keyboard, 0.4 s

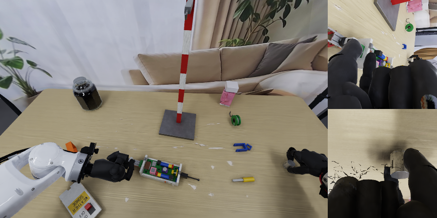R 506 601 240, -43 86 27, -51 1 -86, 27, tips 9 -129 203, 18 -157 193, -4 -128 129, 4 -129 100, 23 -132 101. L -143 539 233, 22 73 65, 95 -2 -30, 17, tips -9 148 191, 0 164 183, -21 139 96, -6 135 87, 10 128 81. Camera 621, -1 74 68, 100 1 0

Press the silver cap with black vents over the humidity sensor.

R> x27 thumb 1 -2 -1 index 1 2 -1 L> z4
